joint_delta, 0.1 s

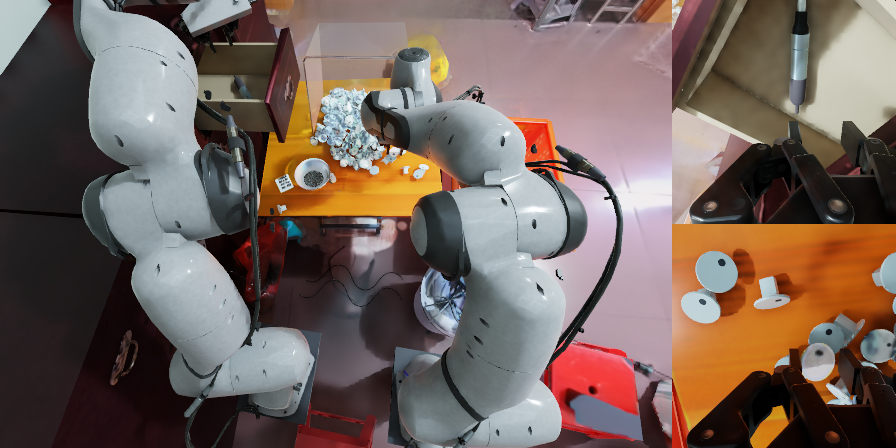R joints 10 35 5 -90 -3 124 14, 671 -41 37, -2 1 -100, -1 100 1, 40. L joints 15 25 1 -64 6 104 -25, 711 440 355, 21 18 -96, -63 78 0, 43. Camera 67 0 845, 36 12 -92, 16 -98 -7

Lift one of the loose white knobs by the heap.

R502501498496492514510501 L500500500500500500500499
